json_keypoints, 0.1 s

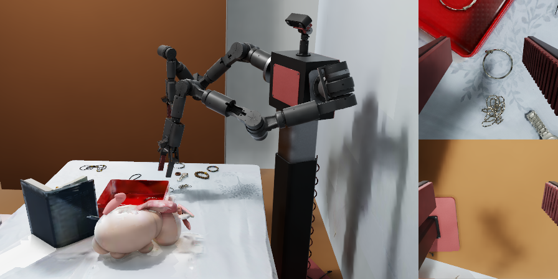R 443 -446 136, 1 -3 -100, -1 -100 3, 86. L 631 120 101, 24 3 -97, 22 -98 3, 61. Camera 1024 1738 847, -32 -88 -34, -94 34 0
{"right": {"points": [442.0, -442.8, 255.5, 443.6, -393.7, 133.9, 442.9, -499.3, 137.1]}, "left": {"points": [601.2, 116.5, 217.4, 639.5, 80.2, 102.2, 621.7, 159.5, 99.9]}}

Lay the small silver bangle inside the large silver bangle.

{"right": {"points": [442.0, -443.0, 255.4, 443.5, -393.8, 133.8, 442.8, -499.4, 137.0]}, "left": {"points": [588.6, 90.0, 209.6, 631.2, 62.9, 93.1, 596.2, 138.4, 92.4]}}
